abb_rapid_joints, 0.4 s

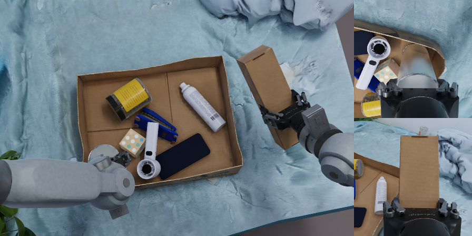R joints -30 0 -32 131 83 -21 28, 463 -293 220, 76 14 -63, 29 -95 13, 73. L joints 129 67 -58 -125 10 27 40, 415 161 120, 42 7 -91, -19 98 -1, 81. Camera 99 35 1261, 33 -7 -94, -21 -98 0
T_ROB_R: MoveAbsJ [-29.8,0.2,-31.8,130.9,83.5,-21.3,28.4], vmax, fine, tool0;
T_ROB_R: g_MoveTo 72.8;
T_ROB_L: MoveAbsJ [128.6,67.0,-57.6,-124.9,9.6,26.9,39.8], vmax, fine, tool0;
T_ROB_L: g_MoveTo 81.3;

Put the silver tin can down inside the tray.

T_ROB_R: g_MoveTo 66.0;
T_ROB_L: MoveAbsJ [128.9,66.3,-57.7,-124.5,10.0,26.9,40.1], vmax, fine, tool0;
T_ROB_L: g_MoveTo 40.4;
